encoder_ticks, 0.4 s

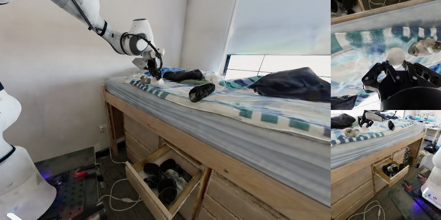R joints -2 5 25 -110 3 145 18, 645 275 2, 43 24 -87, -8 97 23, 48. Camera 253 -428 120, 52 76 -39, 84 -54 6
2025,2106,2332,797,2076,3694,2251,48

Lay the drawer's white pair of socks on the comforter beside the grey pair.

2028,2131,2334,795,2064,3716,2262,75
